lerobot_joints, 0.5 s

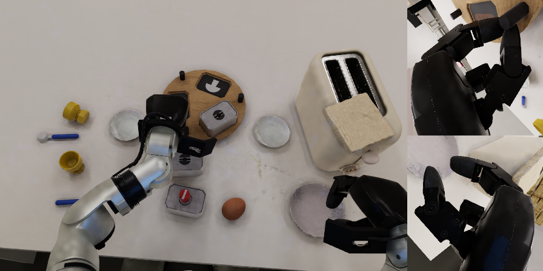R joints 27 -48 -32 -40 -22 15 53, 195 -236 113, -5 26 -97, 99 16 0, 20, tips 5 71 130, 4 99 126, -40 44 61. L joints -40 21 -53 14 44 47 -16, 393 73 36, 14 -2 -99, -97 20 -14, 0, tips 0 -86 125, 1 -88 128, -41 -42 56. Camera 50 -8 677, 45 3 -89, 6 -100 0
{"right_j1.pos": 27.1, "right_j2.pos": -48.0, "right_j3.pos": -31.8, "right_j4.pos": -40.1, "right_j5.pos": -22.2, "right_j6.pos": 14.7, "right_j7.pos": 53.0, "right_grip.pos": 22, "right_thumb_x.pos": 5.3, "right_thumb_y.pos": 71.4, "right_thumb_z.pos": 129.7, "right_index_x.pos": 3.9, "right_index_y.pos": 99.0, "right_index_z.pos": 125.7, "right_middle_x.pos": -40.2, "right_middle_y.pos": 44.5, "right_middle_z.pos": 60.8, "left_j1.pos": -40.3, "left_j2.pos": 21.1, "left_j3.pos": -52.7, "left_j4.pos": 13.7, "left_j5.pos": 44.3, "left_j6.pos": 46.9, "left_j7.pos": -15.5, "left_grip.pos": 0, "left_thumb_x.pos": 0.3, "left_thumb_y.pos": -85.6, "left_thumb_z.pos": 125.5, "left_index_x.pos": 0.6, "left_index_y.pos": -87.9, "left_index_z.pos": 128.4, "left_middle_x.pos": -40.8, "left_middle_y.pos": -41.8, "left_middle_z.pos": 55.8}

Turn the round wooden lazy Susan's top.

{"right_j1.pos": 27.1, "right_j2.pos": -48.0, "right_j3.pos": -31.8, "right_j4.pos": -40.1, "right_j5.pos": -22.2, "right_j6.pos": 14.7, "right_j7.pos": 53.0, "right_grip.pos": 29, "right_thumb_x.pos": 5.4, "right_thumb_y.pos": 71.9, "right_thumb_z.pos": 129.6, "right_index_x.pos": 4.1, "right_index_y.pos": 98.4, "right_index_z.pos": 125.5, "right_middle_x.pos": -40.2, "right_middle_y.pos": 44.5, "right_middle_z.pos": 60.8, "left_j1.pos": -41.5, "left_j2.pos": 16.4, "left_j3.pos": -57.5, "left_j4.pos": 11.1, "left_j5.pos": 46.0, "left_j6.pos": 46.6, "left_j7.pos": -16.8, "left_grip.pos": 0, "left_thumb_x.pos": 0.2, "left_thumb_y.pos": -85.4, "left_thumb_z.pos": 125.6, "left_index_x.pos": 0.5, "left_index_y.pos": -88.2, "left_index_z.pos": 128.5, "left_middle_x.pos": -40.8, "left_middle_y.pos": -41.8, "left_middle_z.pos": 55.8}
